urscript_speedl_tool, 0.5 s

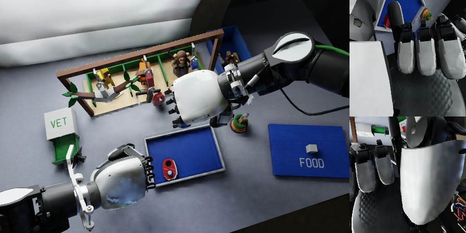R 57 528 196, 1 97 -25, 100 0 5, 42, tips 22 108 81, 26 43 89, 23 74 8, 41 72 -2, 58 70 -13. L -117 563 112, -2 98 21, 98 -2 19, 24, tips 35 -97 69, 36 -52 76, 15 -76 6, 30 -74 -6, 46 -72 -18. Camera 636, 0 93 37, 100 0 0

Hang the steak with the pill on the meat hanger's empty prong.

speedl(in_tool([-0.079, -0.087, 0.080, 0.00, -0.01, -0.01]), a=5) # right
rq_move(147) # right
set_thumb([0.000, 0.000, 0.000]) # right
set_index([0.000, 0.000, 0.000]) # right
set_middle([0.000, 0.000, 0.000]) # right
set_ring([0.000, 0.000, 0.000]) # right
set_little([0.000, 0.000, 0.000]) # right
speedl(in_tool([0.022, -0.145, 0.009, 0.04, 0.29, -0.08]), a=5) # left
rq_move(173) # left
set_thumb([0.000, -0.002, 0.000]) # left
set_index([0.000, 0.002, 0.001]) # left
set_middle([0.000, 0.000, 0.000]) # left
set_ring([0.000, 0.000, 0.000]) # left
set_little([0.000, 0.000, 0.000]) # left
